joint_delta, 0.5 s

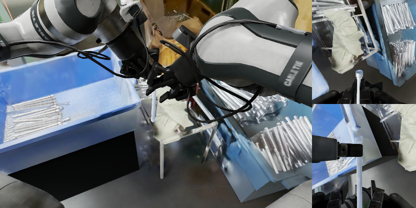R joints 28 -47 5 -153 39 128 15, 291 5 414, 12 60 -79, 1 -80 -60, 45. L joints -18 -31 -6 -138 -36 116 -11, 356 16 417, 0 -52 -85, 0 -85 52, 9. Camera -106 -11 820, 67 3 -74, 4 -100 0

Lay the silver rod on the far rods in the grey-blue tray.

R500501500501502502501459 L499501499501498500497491
